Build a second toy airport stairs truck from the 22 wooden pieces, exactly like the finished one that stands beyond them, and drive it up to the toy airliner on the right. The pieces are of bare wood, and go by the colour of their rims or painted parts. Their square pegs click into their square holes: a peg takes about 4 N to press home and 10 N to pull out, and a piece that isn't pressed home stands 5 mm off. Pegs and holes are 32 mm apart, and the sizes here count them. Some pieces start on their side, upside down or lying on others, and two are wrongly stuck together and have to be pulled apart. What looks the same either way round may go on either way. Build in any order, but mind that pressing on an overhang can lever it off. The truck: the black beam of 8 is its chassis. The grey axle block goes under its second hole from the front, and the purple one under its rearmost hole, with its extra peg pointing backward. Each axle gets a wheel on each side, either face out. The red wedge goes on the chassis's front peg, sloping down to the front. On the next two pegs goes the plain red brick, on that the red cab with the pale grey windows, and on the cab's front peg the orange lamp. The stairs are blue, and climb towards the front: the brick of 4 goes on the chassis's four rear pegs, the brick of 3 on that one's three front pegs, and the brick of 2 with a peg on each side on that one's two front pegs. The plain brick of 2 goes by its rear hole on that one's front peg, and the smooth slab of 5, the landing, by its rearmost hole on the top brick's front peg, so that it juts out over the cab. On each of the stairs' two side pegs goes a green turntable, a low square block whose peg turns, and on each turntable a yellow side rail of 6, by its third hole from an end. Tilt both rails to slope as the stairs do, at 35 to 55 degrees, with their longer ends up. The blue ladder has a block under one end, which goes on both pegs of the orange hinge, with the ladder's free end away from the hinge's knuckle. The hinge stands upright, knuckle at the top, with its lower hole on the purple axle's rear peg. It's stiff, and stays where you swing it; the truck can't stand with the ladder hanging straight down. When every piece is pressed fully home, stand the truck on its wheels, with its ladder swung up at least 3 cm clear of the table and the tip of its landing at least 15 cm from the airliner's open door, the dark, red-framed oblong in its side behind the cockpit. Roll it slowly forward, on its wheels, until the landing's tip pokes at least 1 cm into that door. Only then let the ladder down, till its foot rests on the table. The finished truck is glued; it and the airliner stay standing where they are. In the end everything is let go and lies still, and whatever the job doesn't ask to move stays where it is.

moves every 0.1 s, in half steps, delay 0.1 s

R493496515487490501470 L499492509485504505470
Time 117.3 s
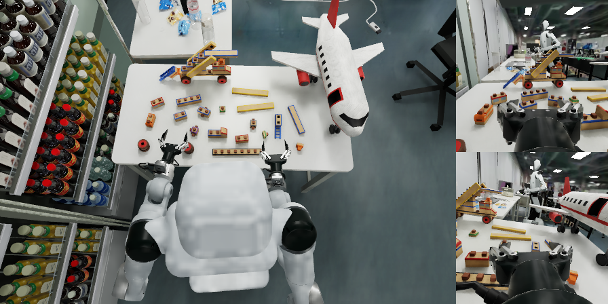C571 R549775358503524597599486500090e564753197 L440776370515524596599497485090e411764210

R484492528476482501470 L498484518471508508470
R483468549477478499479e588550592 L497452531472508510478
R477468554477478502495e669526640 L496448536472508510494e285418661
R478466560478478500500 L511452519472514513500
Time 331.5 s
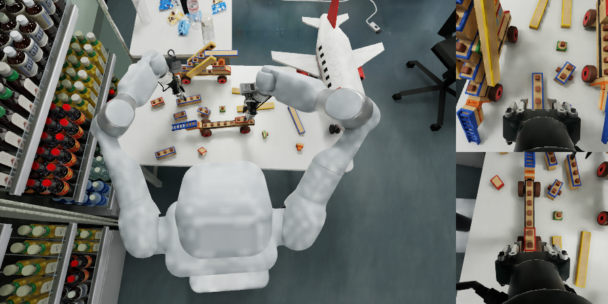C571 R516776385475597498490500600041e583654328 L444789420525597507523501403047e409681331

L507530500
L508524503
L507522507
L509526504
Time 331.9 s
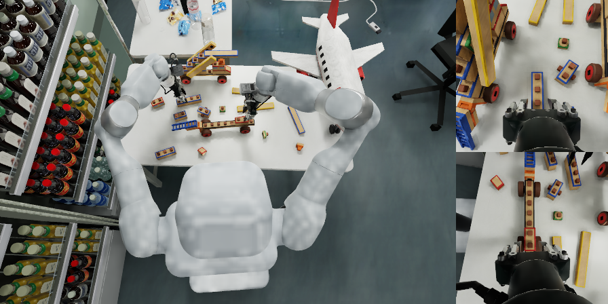C571 R516776385475597498490500600041e583654328 L445796419525597506523500403047e411685332

L509520504
L508514505
L506512506e501522503
L506512506e501524503
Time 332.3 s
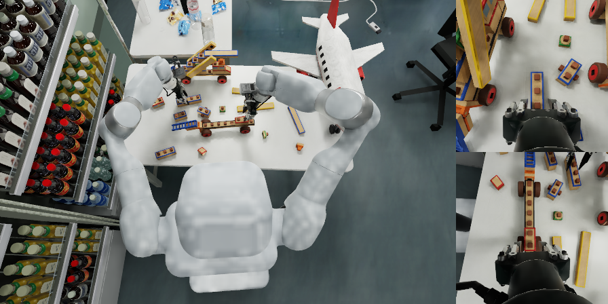C571 R516776385475597498490500600041e583654328 L446799420525597506523500403047e412687333

L506514502
L503512502
L501506503499500502460
L502500504499500502460
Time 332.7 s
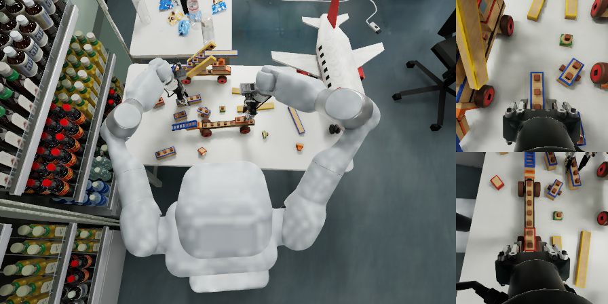C571 R516776385475597498490500600041e583654328 L447801420525597506523500403042e412690333

L502500504502500501463
L499500502502500501470
L499500502500500500470
L499500502500500500470
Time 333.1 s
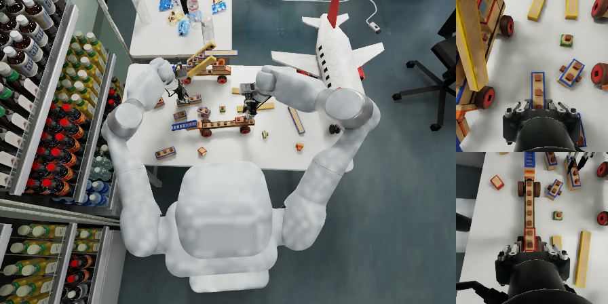C571 R516776385475597498490500600041e583654328 L447801420525597506523500403031e412691333

hold
hold
hold
hold
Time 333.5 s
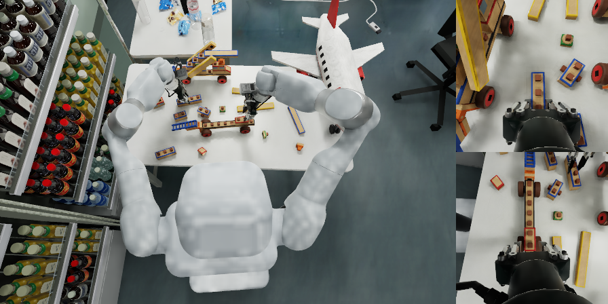C571 R516776385475597498490500600041e583654328 L447801420525597506523500403031e412689333

L500480500
L500460500
L522438492500502500490
L545430481500504500490
L565442473501506498490
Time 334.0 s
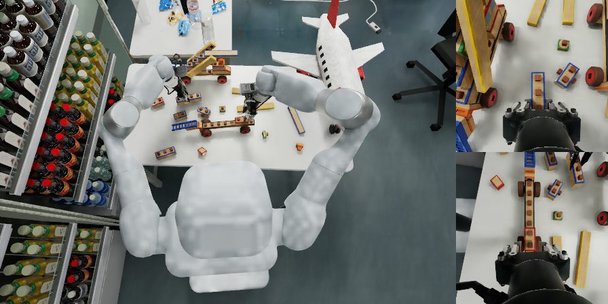C571 R516776385475597498490500600041e583654328 L449794419524597506523500403031e411685332

L568456472501506498490e491470492
L560468470e494482494
L565468473499504497490
L565468473499506497490
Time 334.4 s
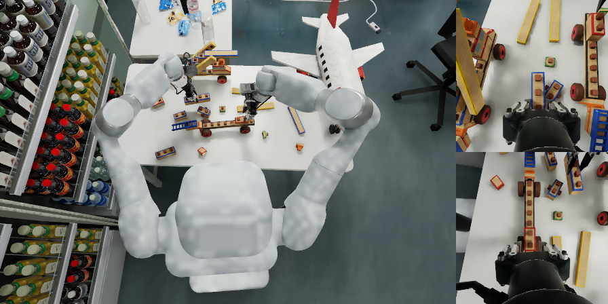C571 R516776385475597498490500600041e583654328 L461786413524597505520500402031e410678331

L563470472
L563470469500504500490
L563470465500504500490
L562472463501506498490
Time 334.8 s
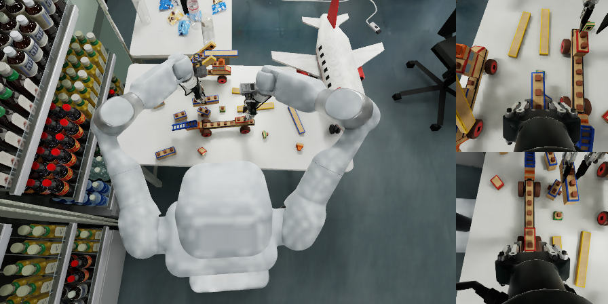C571 R516776385475597498490500600041e583654328 L473781408524597504518500402031e411674330

L554474456501506498490
L549476446
L545476445498504499490e505462489
L528484437498506499490e496458483
